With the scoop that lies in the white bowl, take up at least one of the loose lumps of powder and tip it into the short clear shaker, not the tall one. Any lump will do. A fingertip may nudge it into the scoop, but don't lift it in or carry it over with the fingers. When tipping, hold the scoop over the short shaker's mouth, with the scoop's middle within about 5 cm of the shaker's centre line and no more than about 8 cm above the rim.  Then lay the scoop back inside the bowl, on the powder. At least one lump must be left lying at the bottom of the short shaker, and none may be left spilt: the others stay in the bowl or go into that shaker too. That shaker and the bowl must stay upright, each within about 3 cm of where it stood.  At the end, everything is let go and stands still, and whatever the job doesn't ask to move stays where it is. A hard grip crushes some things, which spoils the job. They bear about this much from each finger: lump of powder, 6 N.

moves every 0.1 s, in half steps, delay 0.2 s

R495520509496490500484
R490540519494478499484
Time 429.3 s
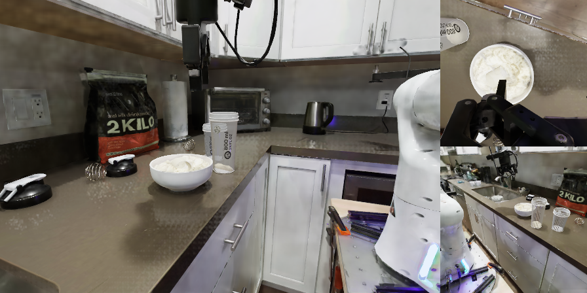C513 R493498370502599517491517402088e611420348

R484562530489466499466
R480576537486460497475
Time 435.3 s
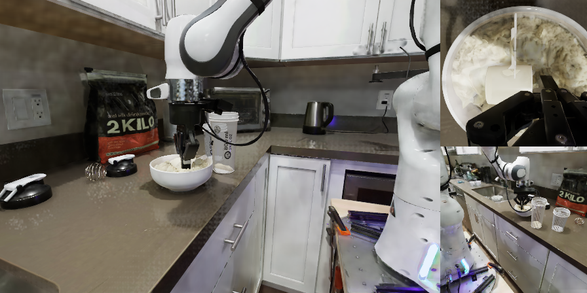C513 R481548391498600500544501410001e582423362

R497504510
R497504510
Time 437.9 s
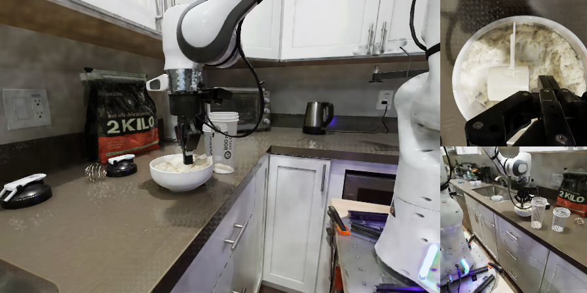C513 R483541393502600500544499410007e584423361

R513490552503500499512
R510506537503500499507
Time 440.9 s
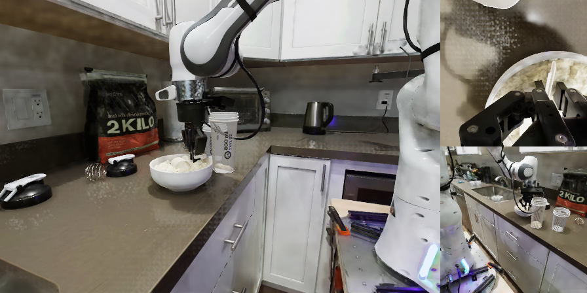C513 R486548404505600501544499410012e580424365

R504454500498500504500
R505438498495500502500
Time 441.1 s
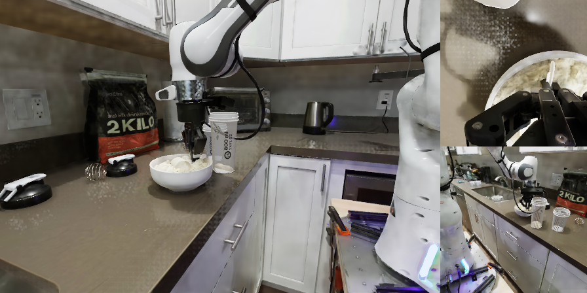C513 R486548404505600501544499410004e580424365

R506424497492500498500
R506406494483500493497
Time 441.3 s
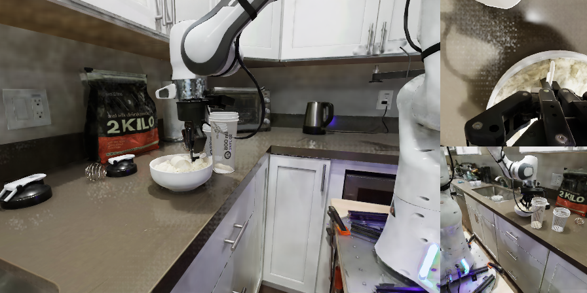C513 R486546405504600502544500410004e581424364

R504394493473500490497
R511378497467502489497
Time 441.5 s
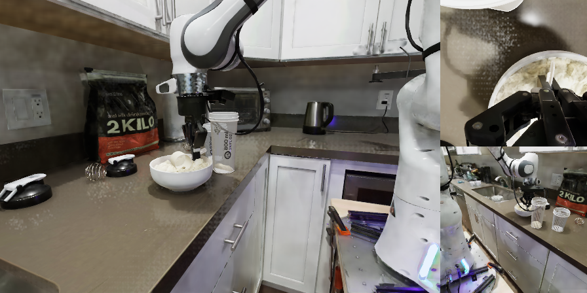C513 R487542405505600501544498410004e583423364

R516368504464502490497
R524358510464502492497
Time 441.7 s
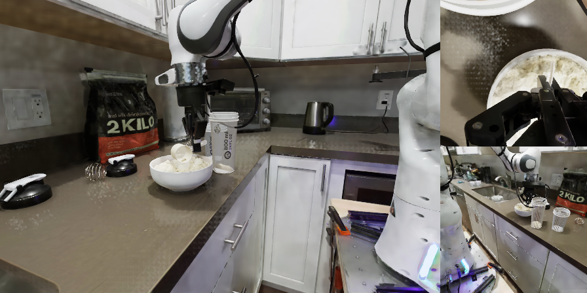C513 R487536405508600495544492411004e584423364

R531352514465502493497
R535350519464502495497
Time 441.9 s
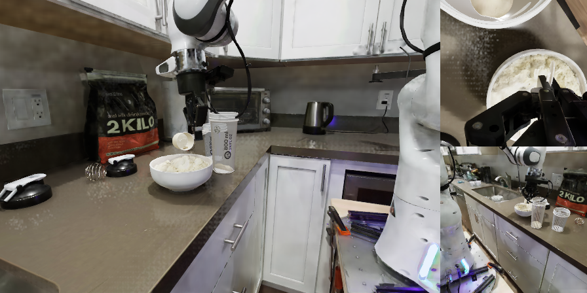C513 R489527406511599488543484411004e584423365

R538350522466502496497
R539368546469500499497
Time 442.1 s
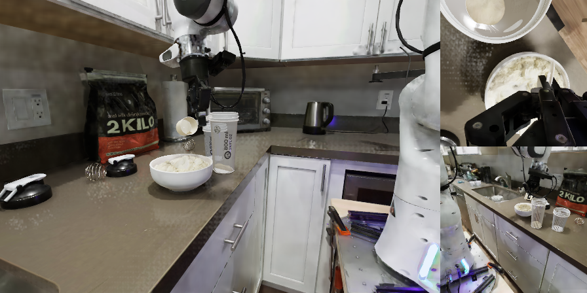C513 R492518407513597480542476412004e585423365

R541384567474500502497
R534420581482500504497
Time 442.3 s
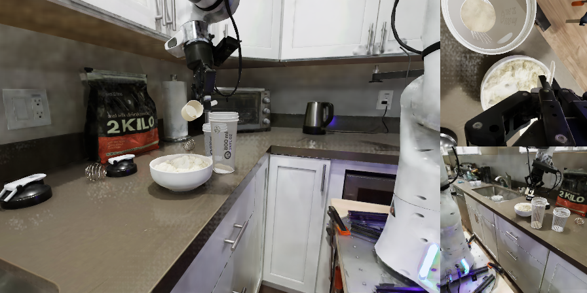C513 R496508410515595473541469414004e586423366

R526450588486500504497
R516472581489500503497
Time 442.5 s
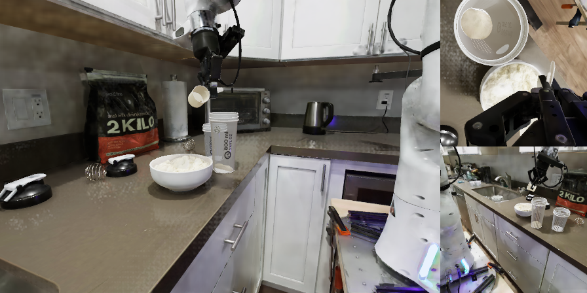C513 R500500415514594468540465415004e586423368

R512484579491500504497
R512488581493500505497
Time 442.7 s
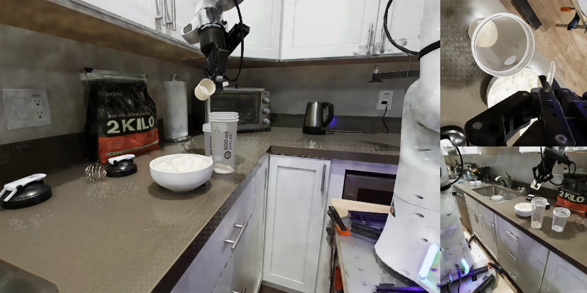C513 R503497423513593467540464416004e586423370

R512486581494500506497
R512484583496500507497
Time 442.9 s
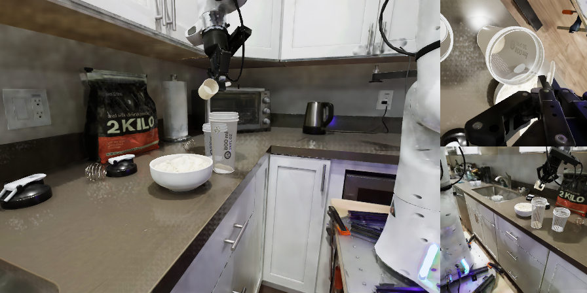C513 R505497429513593466540464416004e584424372

R514482584496500507497
R513482582496500507497
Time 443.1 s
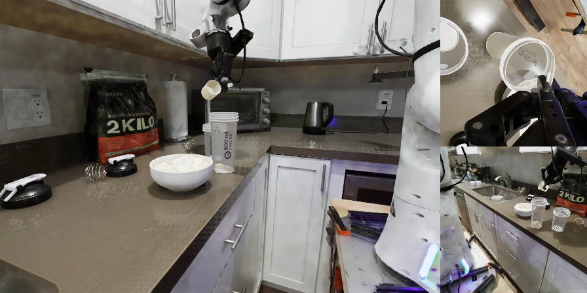C513 R507497436511593466540465416004e583425375

R514484584496500507497
R513486586496500507497
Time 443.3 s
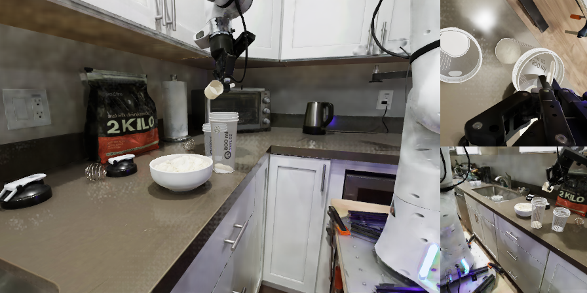C513 R509497443510594467540466415004e582426377

R511486585496498507497
R502498585500498509497
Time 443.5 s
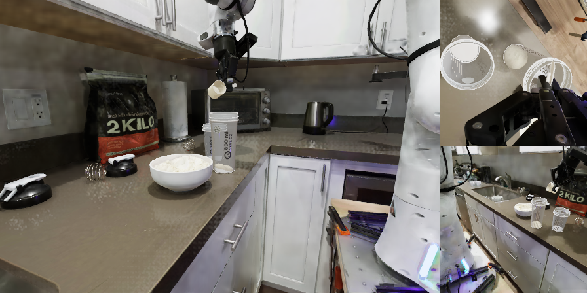C513 R512497449509594467540467415004e580428380

R494512585501500512497
R486516574503500511497
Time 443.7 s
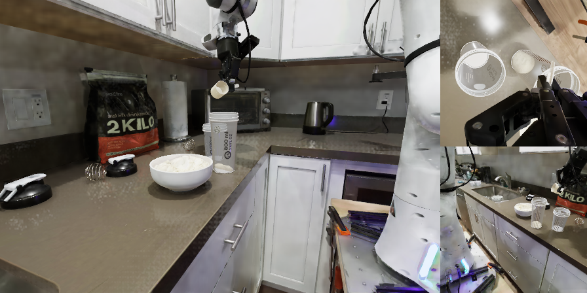C513 R514497456508594468541467415004e579429383

R470530561507500513497
R460538549510500515497
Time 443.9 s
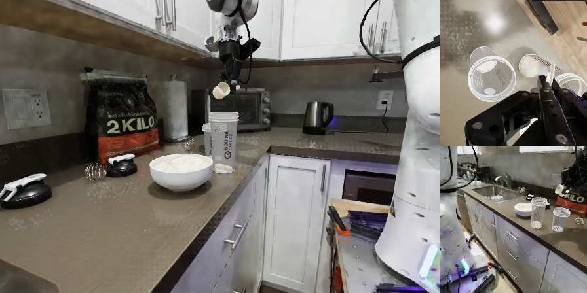C513 R515498462506595468541468414004e578431386

R454538535510500515497
R461532522509500514497
